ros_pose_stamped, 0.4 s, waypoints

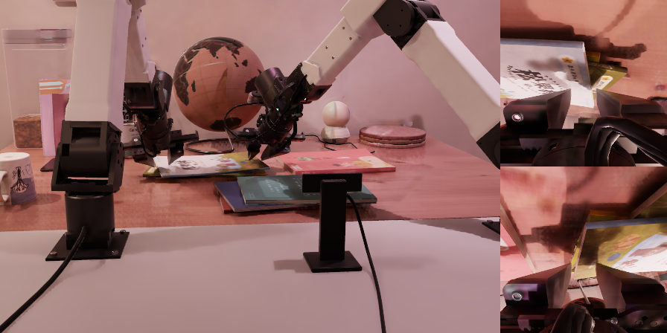R 501 33 26, 65 29 -70, -29 95 11, 30. L 463 244 26, 72 -3 -70, -7 99 -11, 30. Camera -699 153 296, 97 -8 -24, -9 -100 0
right_pose: {position: {x: 0.5014, y: 0.0327, z: 0.0264}, orientation: {x: -0.116, y: 0.915, z: 0.109, w: 0.370}}
right_gripper: {position: 0.0297}
left_pose: {position: {x: 0.4633, y: 0.2444, z: 0.0264}, orientation: {x: -0.053, y: 0.920, z: -0.036, w: 0.388}}
left_gripper: {position: 0.0299}

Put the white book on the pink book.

right_pose: {position: {x: 0.4866, y: 0.0642, z: 0.0360}, orientation: {x: -0.149, y: 0.905, z: 0.168, w: 0.361}}
right_gripper: {position: 0.0290}
left_pose: {position: {x: 0.4641, y: 0.2107, z: 0.0355}, orientation: {x: -0.014, y: 0.914, z: -0.106, w: 0.392}}
left_gripper: {position: 0.0289}
